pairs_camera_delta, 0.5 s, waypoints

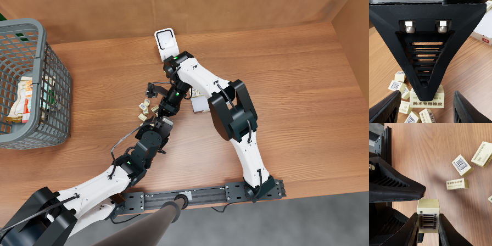R -88 -20 772, -52 73 44, 5 -49 87, 19. L -99 -2 764, 17 -65 74, 85 48 23, 51. Camera 824, -1 -32 -95

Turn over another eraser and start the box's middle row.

R: position x=+75 y=-54 z=+31 rotation rx=+22.9 ry=+8.6 rz=-12.9 grip=-6 | L: position x=-128 y=+34 z=-83 rotation rx=+0.7 ry=+6.9 rz=-18.6 grip=+1
